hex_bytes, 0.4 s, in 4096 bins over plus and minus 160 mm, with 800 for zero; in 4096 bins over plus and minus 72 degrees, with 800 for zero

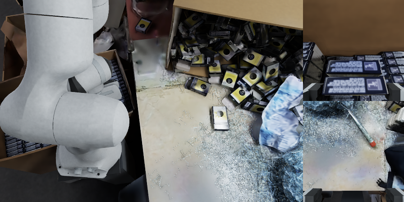R 194 458 -173, -4 100 -1, 14 -1 -99, 78. L -215 858 339, 20 82 -54, -94 0 -35, 76. Camera 749, 0 91 41, 100 0 0

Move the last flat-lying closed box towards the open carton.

8008008008008008000008A17F4571805804827000
